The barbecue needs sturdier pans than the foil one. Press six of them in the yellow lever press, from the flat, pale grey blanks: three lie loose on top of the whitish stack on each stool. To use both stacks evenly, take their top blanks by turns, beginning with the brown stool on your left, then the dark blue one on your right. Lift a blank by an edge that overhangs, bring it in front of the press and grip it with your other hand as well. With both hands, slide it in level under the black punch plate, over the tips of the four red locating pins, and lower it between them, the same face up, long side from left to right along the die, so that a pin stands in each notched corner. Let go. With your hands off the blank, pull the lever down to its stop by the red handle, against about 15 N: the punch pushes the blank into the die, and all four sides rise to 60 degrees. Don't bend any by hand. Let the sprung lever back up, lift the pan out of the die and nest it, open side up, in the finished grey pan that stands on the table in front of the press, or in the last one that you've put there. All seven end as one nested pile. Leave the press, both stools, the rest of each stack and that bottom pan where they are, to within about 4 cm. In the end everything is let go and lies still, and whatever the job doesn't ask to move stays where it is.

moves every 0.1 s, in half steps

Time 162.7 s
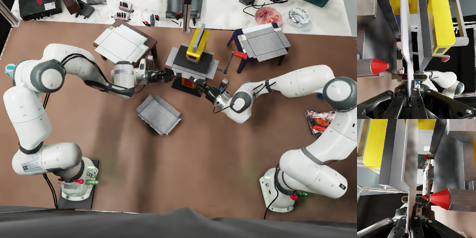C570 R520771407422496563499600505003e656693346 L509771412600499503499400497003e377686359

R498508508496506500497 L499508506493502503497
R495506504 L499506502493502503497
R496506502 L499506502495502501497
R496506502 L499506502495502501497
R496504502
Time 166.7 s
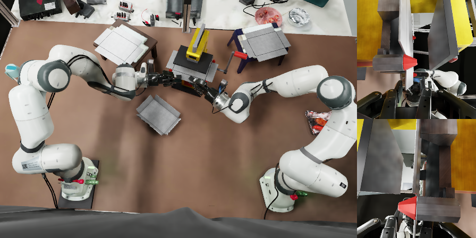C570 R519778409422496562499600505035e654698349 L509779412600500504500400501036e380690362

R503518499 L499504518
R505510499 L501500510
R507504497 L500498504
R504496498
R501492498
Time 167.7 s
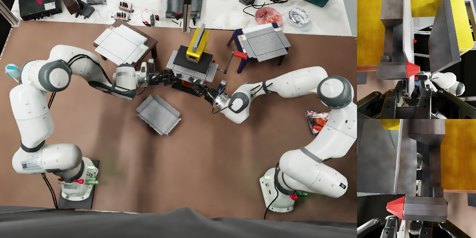C570 R520780409422497562499600504035e657701351 L509780414600500505500400500036e380691362

hold
hold
hold
L496498500
L496498500
L497498498
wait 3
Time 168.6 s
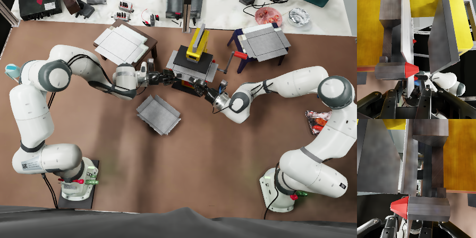C570 R520779409421497562500600504035e656700350 L509779414600500505500400500036e380691362

hold
hold
hold
hold
hold
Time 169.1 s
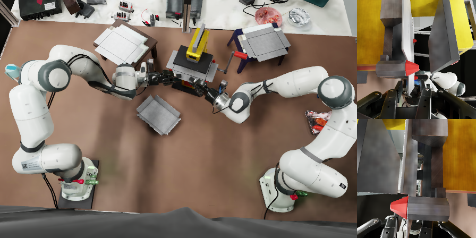C570 R520779409421498562500600504035e656700350 L509780413600501505501400500036e379690362

hold
R499500490500498500500 L494498494
R498500480500496500500 L488498486
R497498454500490500507 L471498466
R495496431502486501507 L460496450
R503486425502484501509 L456490450497500501500
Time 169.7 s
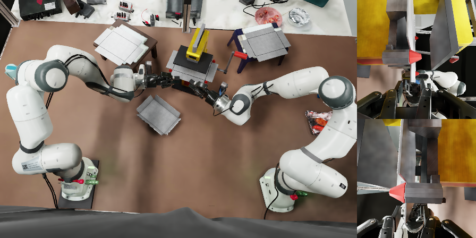C570 R520780404420499560500600502042e658699349 L505781409600502506502400502036e378688361

R510476425503484502500 L456484457495502501500
R535454435503488502508 L462472477483502509500
R556436442505490503505 L471464494473504514500
R585412444506492501511 L473454507458500524500
R608396441504494500507e565374369 L469450512445498532500
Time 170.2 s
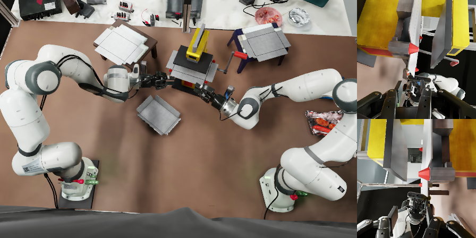C570 R528771396419497558498600502056e666692341 L499777408599510506509402518036e376679354

R628390454504496498509e566362337 L467446508440492538490
R641394464503496495500 L464442506437486539490
R648402487502498492500 L465442500440480538493
R647406507502500492500 L466444494442478535500
R645402522501504494500e580472329 L473452491452482529500
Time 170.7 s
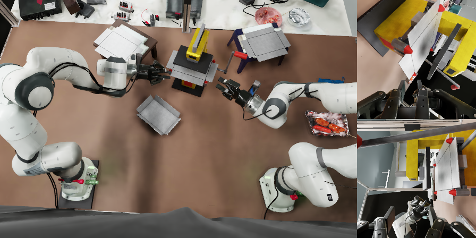C570 R555753393420500560500600500062e681675311 L493767411593534510523421556026e379666337

R643392535503506499500e590508342 L476458490459484525500
R633384536504506500500 L482470491471490517500
R625378536507504504500 L488480493478494513500
R606382541509504505500 L495490492488498509500
R595386548510504506500 L500496496492502505500
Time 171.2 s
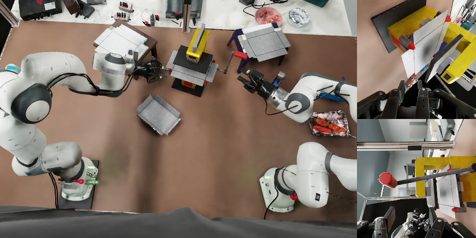C570 R579741399424505565502600495062e692675288 L490762410589544511524433571026e382660327

R570402563512502507494 L505498496496504502500
R552418573513500506494 L507498497499506502500
R531434568511498504494 L507496500
R518450562511496502500 L507494500
R509458547511496502500 L508492502
